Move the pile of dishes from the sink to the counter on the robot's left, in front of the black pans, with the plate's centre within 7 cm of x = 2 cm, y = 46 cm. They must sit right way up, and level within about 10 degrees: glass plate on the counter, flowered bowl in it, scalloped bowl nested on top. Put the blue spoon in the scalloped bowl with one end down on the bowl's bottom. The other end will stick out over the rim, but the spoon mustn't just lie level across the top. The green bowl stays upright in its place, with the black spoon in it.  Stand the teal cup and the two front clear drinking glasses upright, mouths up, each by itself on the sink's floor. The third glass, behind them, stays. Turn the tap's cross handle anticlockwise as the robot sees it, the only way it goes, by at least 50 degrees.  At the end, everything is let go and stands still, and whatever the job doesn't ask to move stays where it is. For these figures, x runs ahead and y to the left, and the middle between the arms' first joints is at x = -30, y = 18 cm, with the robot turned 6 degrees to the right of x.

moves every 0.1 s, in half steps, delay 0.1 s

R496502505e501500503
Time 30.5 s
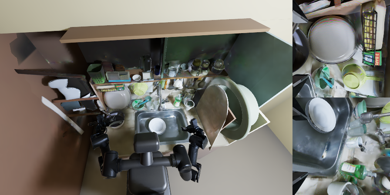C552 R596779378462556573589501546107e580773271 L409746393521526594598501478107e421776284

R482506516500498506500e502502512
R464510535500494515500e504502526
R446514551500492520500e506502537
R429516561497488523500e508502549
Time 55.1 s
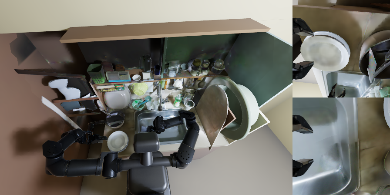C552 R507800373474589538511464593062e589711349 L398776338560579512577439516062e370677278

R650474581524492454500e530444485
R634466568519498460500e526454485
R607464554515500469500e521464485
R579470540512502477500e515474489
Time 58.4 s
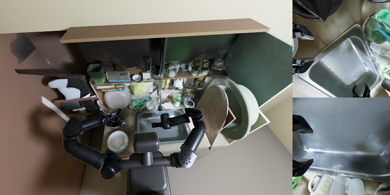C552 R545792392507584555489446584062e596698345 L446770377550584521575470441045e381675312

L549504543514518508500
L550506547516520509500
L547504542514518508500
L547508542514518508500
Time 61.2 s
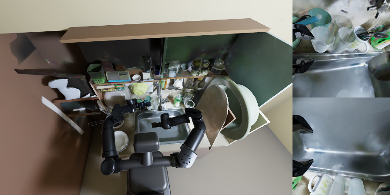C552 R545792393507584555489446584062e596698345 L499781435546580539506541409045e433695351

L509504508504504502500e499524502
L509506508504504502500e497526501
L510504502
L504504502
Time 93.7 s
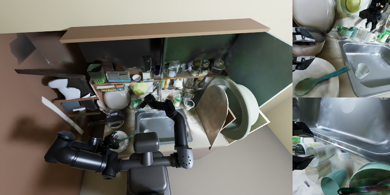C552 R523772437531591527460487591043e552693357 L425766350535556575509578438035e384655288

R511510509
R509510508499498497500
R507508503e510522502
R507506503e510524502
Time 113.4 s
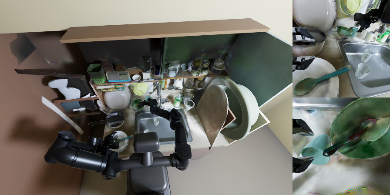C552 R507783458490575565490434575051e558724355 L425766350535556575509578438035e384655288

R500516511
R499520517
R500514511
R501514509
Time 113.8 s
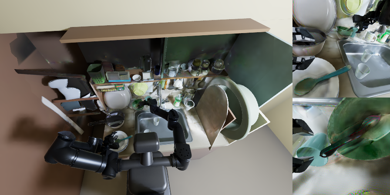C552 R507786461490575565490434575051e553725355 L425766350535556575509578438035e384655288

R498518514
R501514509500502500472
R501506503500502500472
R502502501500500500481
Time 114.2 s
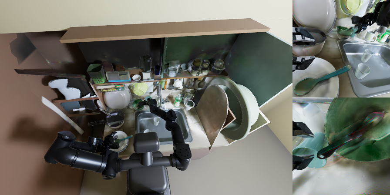C552 R506789463491575565490434575035e548725354 L425766350535556575509578438035e384655288

R502500501500500500495
hold
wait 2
R503504493500500500495
R504508484500500500495
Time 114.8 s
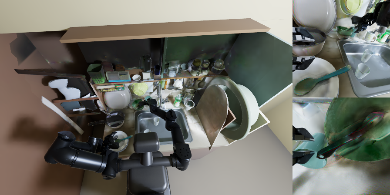C552 R506789463491575565490434575022e549726354 L425766350535556575509578438035e384655288

R504510480500500500493
R502512479
R502512479500500500494
R504512480498500499495
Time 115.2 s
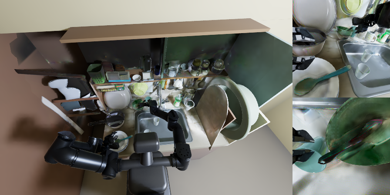C552 R507790459491575565490434574015e554727354 L425766350535556575509578438035e384655288

R504512480498500499495
R504512480
R503512477
R505512478
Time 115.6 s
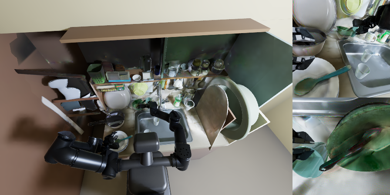C552 R508792455491576565491434575010e558728353 L425766350535556575509578438035e384655288

R503508488501498498490
R502504496501500498490
R500500500500500500495
R498500499500500500495
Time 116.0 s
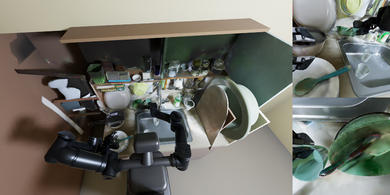C552 R508793453491576565490435575005e560729353 L425766350535556575509578438035e384655288

R498500499500498500495
R499492491
R501486481
R503482477
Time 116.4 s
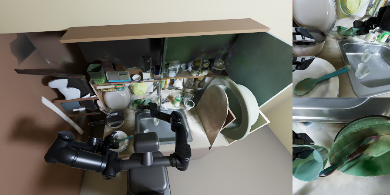C552 R508793451490576565490435575005e561729353 L425766350535556575509578438035e384655288

R503480477
R503478477
R503478477e523482503
R503478477e521482502
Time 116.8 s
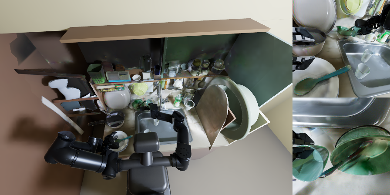C552 R508790446490576564490435575005e566728352 L425766350535556575509578438035e384655288

R503476482
R502486490
R501494498
hold
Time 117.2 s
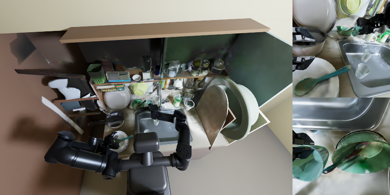C552 R509787443490576565490435575005e570726353 L425766350535556575509578438035e384655288

hold
R500496489498500499495
R499496476494500498495
R497496471493498497495
R498494473493496497495
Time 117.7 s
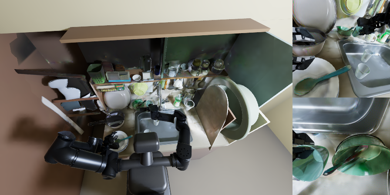C552 R508787440491578562489437577005e570725353 L425766350535556575509578438035e384655288

R501494481494498498495
R501494481494498500495
R498496475492498499495
R498496473493498497495
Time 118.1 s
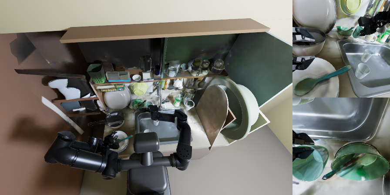C552 R508786435491581558487441580005e572723353 L425766350535556575509578438035e384655288

R496496472494496498495
R499496471494496500495
R501496472492498499495
R501496472493498497495
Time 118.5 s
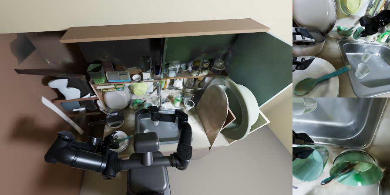C552 R508786428491584553484446583005e574722353 L425766350535556575509578438035e384655288

R498496473493498497495
R498498473492498499495
R498498473492498499495
R499500471492498499495
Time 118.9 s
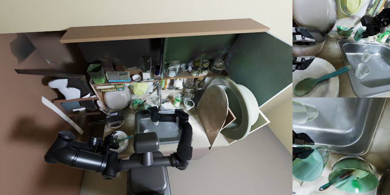C552 R507785423491587548483451586005e575720353 L425766350535556575509578438035e384655288

R499500471493496497495
R499500471493496497495
R499500478494498498495
R498506480492498499495
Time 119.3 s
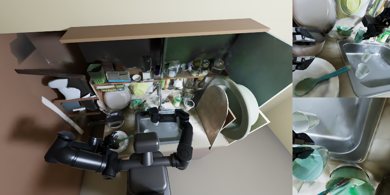C552 R507786417492590543480456588005e576719353 L425766350535556575509578438035e384655288

R497512477490498498495
R498512475492498499495
R496512474492496499495
R496514472490496498495e497490503
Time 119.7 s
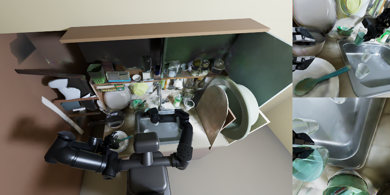C552 R507788412492593537478462590005e576719353 L425766350535556575509578438035e384655288

R498514475491498496495e494490504
R494512484494498498495
R494520484492496499495
R496526483490496498495
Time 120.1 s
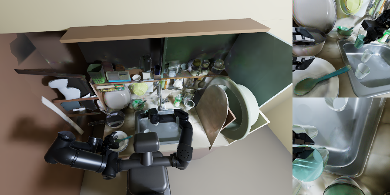C552 R506791408493595531476468592005e575718353 L425766350535556575509578438035e384655288

R496526483493498497495
R494528482492498499495
R493530480490498498495
R495528481490498498495
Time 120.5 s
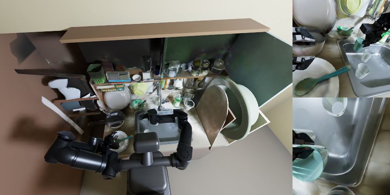C552 R505796404494596526474474593005e573720353 L425766350535556575509578438035e384655288

R493526480490496498495
R498520488493498497495
R498520490494498498495
R495526487494498500495
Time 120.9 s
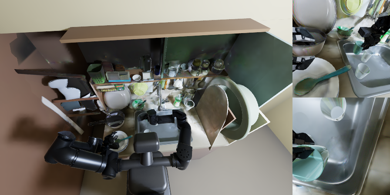C552 R505800402496598520472479594005e572721353 L425766350535556575509578438035e384655288

R495532485492498499495
R495532485492498499495
R497528486492498499495
R497526488492498499495
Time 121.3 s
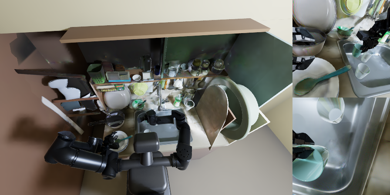C552 R504805400496599516471484594005e570723353 L425766350535556575509578438035e384655288

R497524492
R499524493
R499522493
R498520495
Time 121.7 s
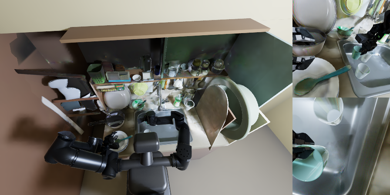C552 R504810398496599513471486595005e569725353 L425766350535556575509578438035e384655288

R497518497
R499516497498498499495
R499514497e490500502
R499510497
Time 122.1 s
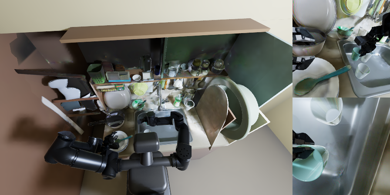C552 R503813398496599512470487595005e568727353 L425766350535556575509578438035e384655288

R499508502
R499508502
R498510499
R499512497
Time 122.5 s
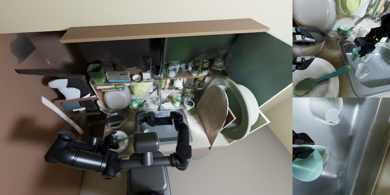C552 R503815398497599512470487595005e567727353 L425766350535556575509578438035e384655288

R498512499
R498512499
R498510499
R499510497
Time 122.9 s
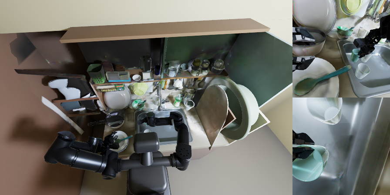C552 R503817398497599512470487595005e567728352 L425766350535556575509578438035e384655288

R499512497
R498512499
R498512499
R500506500
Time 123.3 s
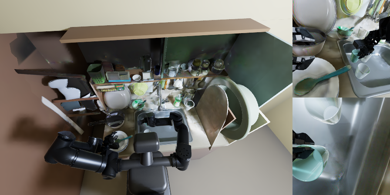C552 R503818398497599512470487595005e566729352 L425766350535556575509578438035e384655288

R499504497
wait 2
R499502497498500499529
R499502497498500499529
R500502500500500500522
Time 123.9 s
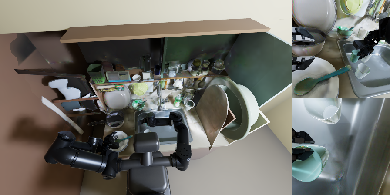C552 R503819398497599512470487595019e566729352 L425766350535556575509578438035e384655288

R500502500500500500506
hold
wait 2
R501476498
R502454496
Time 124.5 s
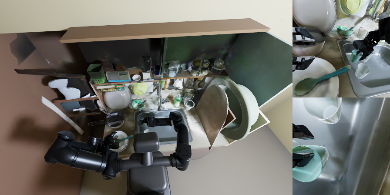C552 R503819397497599512470488595033e567729352 L425766350535556575509578438035e384655288

R516438504507500505506
R527434507511498509506
R556438511520498515510
R574438516528498521508
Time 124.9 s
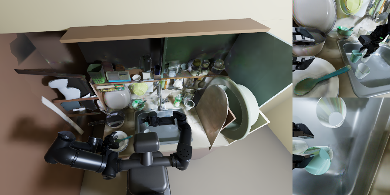C552 R507808397492598517469481593039e576724351 L425766350535556575509578438035e384655288

R588442513530498521512
R585442510530496521508
R586446506527496522512
R590444508527498522508
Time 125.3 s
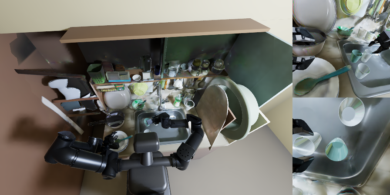C552 R522796400475589537470456585052e601719339 L425766350535556575509578438035e384655288

R592444509528498521512e594464401
R592446509528498521508e580464397
R595444512528498521511
R595444512528500521507
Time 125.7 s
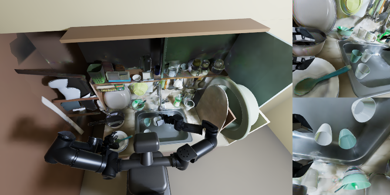C552 R538784401459574553477435572066e619713319 L425766350535556575509578438035e384655288

R592446513528500521500
R588448513528500521500
R572448524530500521500
R556450532528498521500
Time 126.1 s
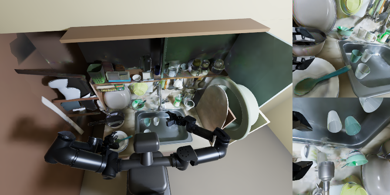C552 R554772404446553566488418556071e627709303 L425766350535556575509578438035e384655288

R527452544529498519500
R507452555529498519500
R481452559528494521500
R476452566530496521500
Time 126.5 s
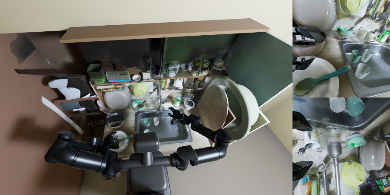C552 R558761413438528573501407536071e626709304 L425766350535556575509578438035e384655288

R479474550520496515500
R483494534510498507500
R488498529508498506500
R486496527508498506500
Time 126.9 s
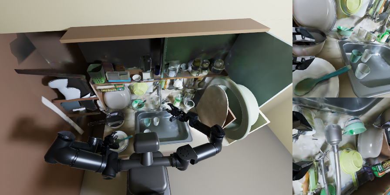C552 R554756422434512575509403524071e623713312 L425766350535556575509578438035e384655288

R488498528508500506500
R486496527508498506500
R486496527508498506500
R492496523507500505500
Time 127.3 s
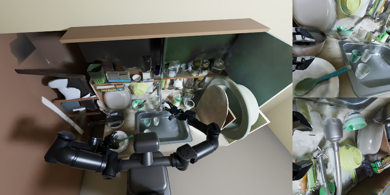C552 R552756428433505574513403518071e619715318 L425766350535556575509578438035e384655288

R491498522505498504500
R489498526507498505500
R488498528508500506500
R487500525507500505500
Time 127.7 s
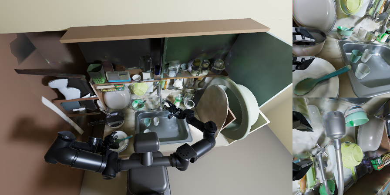C552 R550755433433499574517402514071e616717323 L425766350535556575509578438035e384655288

R488498523507498505500
R490496519507498505500
R492498518506500502500
R493500517506500502500
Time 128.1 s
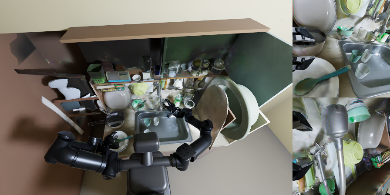C552 R548755437432494573520402510071e612720328 L425766350535556575509578438035e384655288

R493498517
R494498515503500503500
R495496511
R496498509503500503500
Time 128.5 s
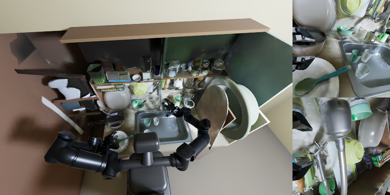C552 R547755440432491573521403508071e609722331 L425766350535556575509578438035e384655288

R496496509
R495498511504500502500
R495498511
R496498509504500502500
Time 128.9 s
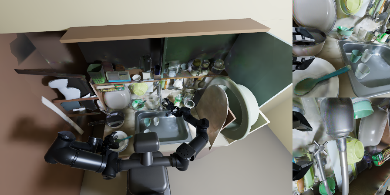C552 R546755442432489573523403506071e607723332 L425766350535556575509578438035e384655288

R496496509
R496498509503498503500
R494498508
R496500509
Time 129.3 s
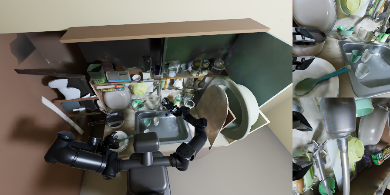C552 R545755443432486572524403504071e604724334 L425766350535556575509578438035e384655288

R496498509504500502500
R496496509
R496498509504500502500
R498496506
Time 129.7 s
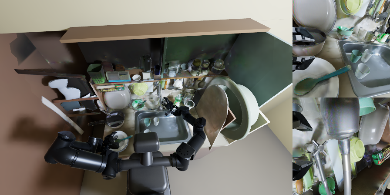C552 R544755445432484571525403503071e602725336 L425766350535556575509578438035e384655288

hold
hold
hold
R492494509
R486492518
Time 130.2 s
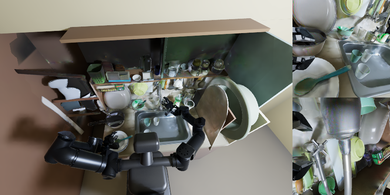C552 R544755445432484571525403502071e601725337 L425766350535556575509578438035e384655288

R483490519499500502500
R487488516
R487490514
R489492515
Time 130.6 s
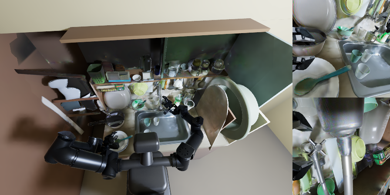C552 R541754449432484571526403503071e598726339 L425766350535556575509578438035e384655288

R489492515
R490492513
R492492508
R492492508
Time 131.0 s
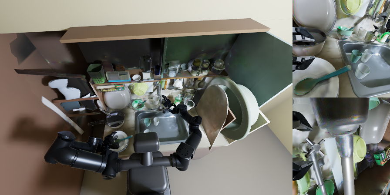C552 R539754451432484571526403502071e595726341 L425766350535556575509578438035e384655288

R493494510
R492492509
R494492508
R494492508
